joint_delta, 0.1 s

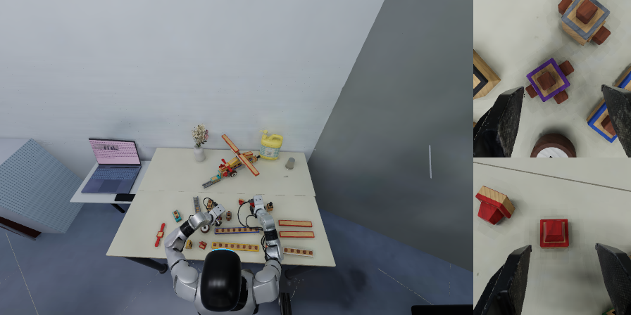R joints -47 -24 7 12 35 67 -7, 418 -140 55, 69 16 -71, 21 -98 -1, 51. L joints -63 45 -43 -4 -60 78 0, 336 86 56, 37 -26 -89, -75 -66 -12, 64. Camera -57 -44 1066, 65 2 -76, 3 -100 -1

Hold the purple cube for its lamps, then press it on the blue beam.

R509512523530483456513501 L447525421526512457450498
